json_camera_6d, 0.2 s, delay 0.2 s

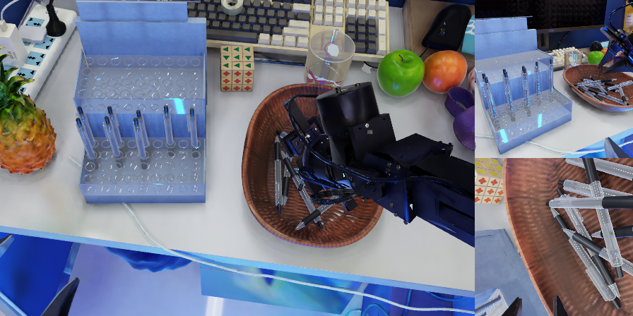R 82 -8 745, -32 -10 94, 52 82 26, 21. L -216 115 560, 52 -69 50, 85 46 -25, 88. Camera 724, 4 -55 -83
{"right": {"position": [0.082, -0.008, 0.745], "rotation": [0.794, -0.570, 0.210, 0.515, 0.816, 0.263], "gripper": 0.021}, "left": {"position": [-0.216, 0.115, 0.560], "rotation": [0.054, -0.559, -0.827, 0.853, 0.457, -0.254], "gripper": 0.088}}

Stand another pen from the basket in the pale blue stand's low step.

{"right": {"position": [0.110, -0.004, 0.748], "rotation": [0.910, -0.308, 0.277, 0.316, 0.949, 0.017], "gripper": 0.021}, "left": {"position": [-0.216, 0.115, 0.560], "rotation": [0.054, -0.558, -0.828, 0.852, 0.457, -0.253], "gripper": 0.088}}
